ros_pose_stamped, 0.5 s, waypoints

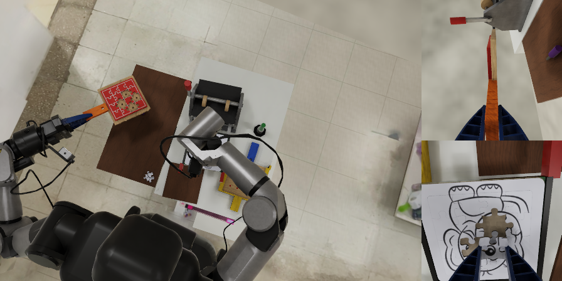R 388 -16 102, 0 0 -100, -16 99 0, 24. L 316 366 172, 78 -60 -17, -13 11 -99, 12. Camera 228 -119 1245, 16 8 -98, 41 -91 0
right_pose: {position: {x: 0.3883, y: -0.0158, z: 0.1023}, orientation: {x: 0.081, y: -0.997, z: 0.002, w: 0.001}}
right_gripper: {position: 0.0242}
left_pose: {position: {x: 0.3162, y: 0.3658, z: 0.1722}, orientation: {x: -0.336, y: 0.688, z: -0.577, w: 0.284}}
left_gripper: {position: 0.0120}

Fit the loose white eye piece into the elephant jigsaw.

right_pose: {position: {x: 0.4009, y: -0.0334, z: 0.0976}, orientation: {x: 0.102, y: -0.995, z: 0.002, w: 0.002}}
right_gripper: {position: 0.0192}
left_pose: {position: {x: 0.3163, y: 0.3659, z: 0.1722}, orientation: {x: -0.336, y: 0.688, z: -0.577, w: 0.284}}
left_gripper: {position: 0.0000}
